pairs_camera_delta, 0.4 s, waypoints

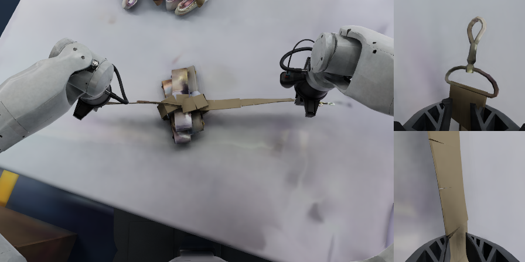R 275 -85 826, -2 24 97, 10 -97 24, 12. L -256 -77 823, -17 14 98, 48 -85 21, 12. Camera 869, 0 -24 -97

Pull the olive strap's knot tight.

R: position x=+17 y=-6 z=+3 rotation rx=+0.1 ry=+0.8 rz=+0.0 grip=-12 | L: position x=-12 y=+6 z=+0 rotation rx=-0.5 ry=-0.1 rz=+0.4 grip=-12
